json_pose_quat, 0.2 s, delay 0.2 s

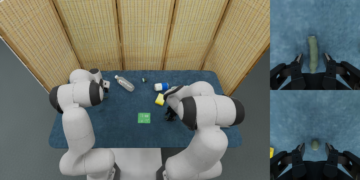R 395 -213 29, -3 36 -93, -100 -5 2, 47. L 559 339 22, -1 2 -100, -100 -3 1, 45. Camera -114 12 1111, 57 3 -82, 5 -100 -1
{"right": {"position": [0.395, -0.213, 0.029], "rotation": [0.120, -0.710, 0.680, 0.139], "gripper": 0.047}, "left": {"position": [0.559, 0.339, 0.022], "rotation": [0.001, -0.716, 0.698, 0.010], "gripper": 0.045}}

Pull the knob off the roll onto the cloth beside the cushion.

{"right": {"position": [0.404, -0.213, 0.023], "rotation": [0.126, -0.708, 0.682, 0.133]}, "left": {"position": [0.560, 0.339, 0.022], "rotation": [0.002, -0.716, 0.698, 0.010], "gripper": 0.046}}
